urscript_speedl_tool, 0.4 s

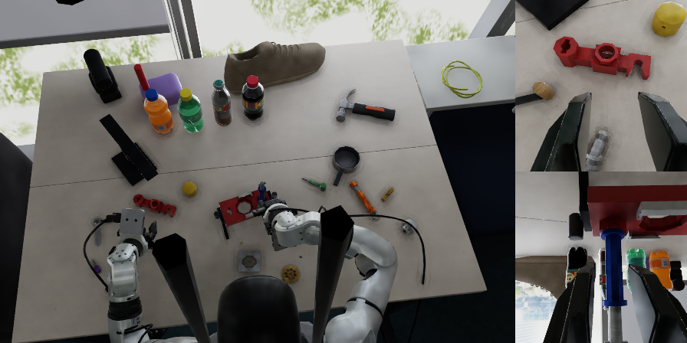R 15 924 376, -24 70 67, -94 0 -33, 24. L -284 978 339, 7 64 77, 99 1 -11, 33. Camera 1047, -1 90 44, 100 1 0

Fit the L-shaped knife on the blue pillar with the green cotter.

speedl(in_tool([0.009, -0.064, -0.047, -0.11, -0.09, 1.32]), a=5) # right
rq_move(178) # right
speedl(in_tool([-0.013, -0.107, 0.034, 0.25, -0.16, -0.27]), a=5) # left
rq_move(147) # left
